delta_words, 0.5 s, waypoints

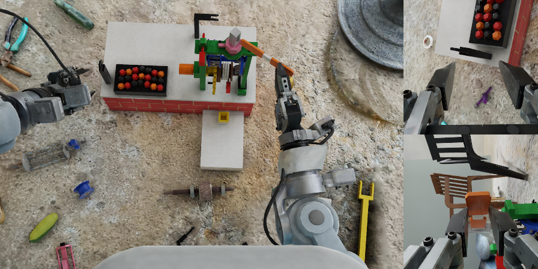R 149 813 345, -15 -1 99, 1 100 1, 23. L -254 958 381, 35 74 57, 17 54 -82, 49. Camera 1201, 0 97 26, 100 0 0

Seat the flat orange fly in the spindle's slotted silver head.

R right 0 close 23 L left 78 down 96 away 31 tipnear 12 ccw 25 tipright 20 open 1
